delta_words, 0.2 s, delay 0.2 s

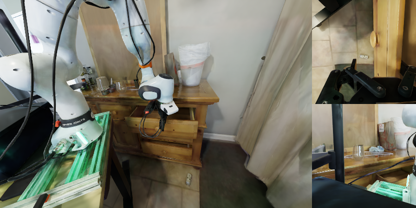R 7 438 523, -8 99 15, 28 -12 95, 87. Camera 299, -5 46 89, 99 10 0

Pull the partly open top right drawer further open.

R left 8 up 6 near 30 tipright 1
